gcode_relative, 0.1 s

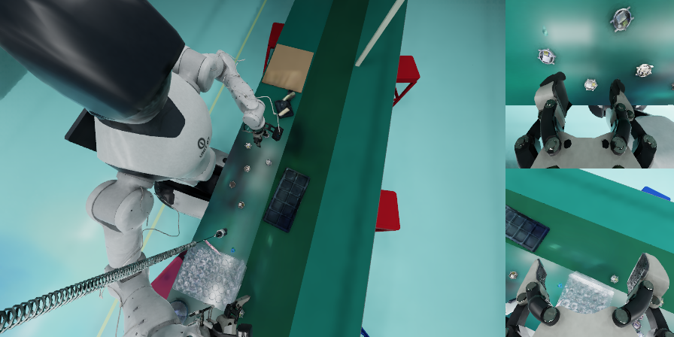R 457 -447 361, 75 29 -60, 38 -92 3, 120. L 254 263 133, 17 0 -98, 1 -100 0, 60. Camera 361 -156 1010, -10 27 -96, 94 34 -1

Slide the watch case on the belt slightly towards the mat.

T2 G91 G1 X-8.9 Y-0.6 Z-11.2 A-0.3 B0.3 C-0.9 S59.6
